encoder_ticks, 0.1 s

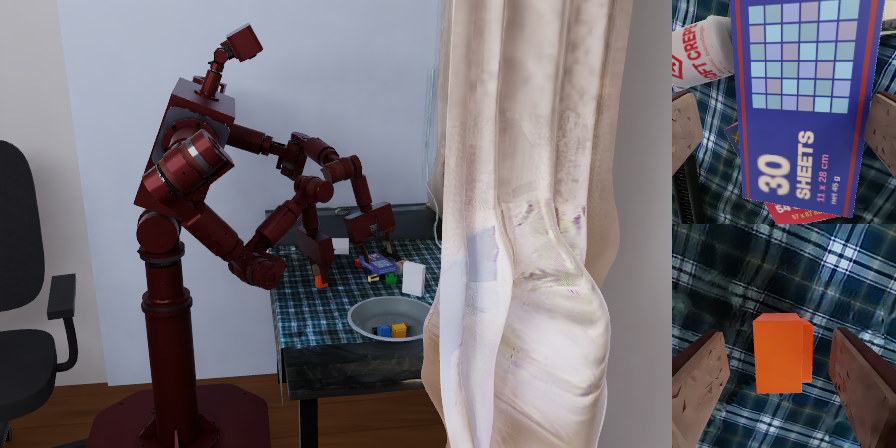R joints 149 -109 -118 -82 1 112 12, 330 -43 36, 16 7 -98, 37 -93 -1, 45. L joints -6 102 1 -56 -63 73 0, 514 34 60, 25 -10 -96, -92 -33 -21, 74. Camera 119 -1829 850, 13 93 -34, 99 -14 0
3749,813,709,1121,2062,3318,2184,45,1980,3212,2059,1413,1336,2874,2044,74

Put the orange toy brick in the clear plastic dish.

3757,822,697,1132,2077,3311,2191,0,1983,3222,2054,1457,1312,2863,2083,74
